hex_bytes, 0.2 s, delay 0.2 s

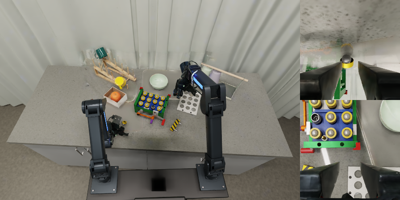R 161 874 648, -31 94 11, 32 -1 95, 36. L -192 1031 489, 29 65 71, -92 -1 39, 27. Camera 1059, 0 83 56, 100 0 0

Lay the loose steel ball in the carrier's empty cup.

80080080080080080096E7FF7F8800800800800AC4
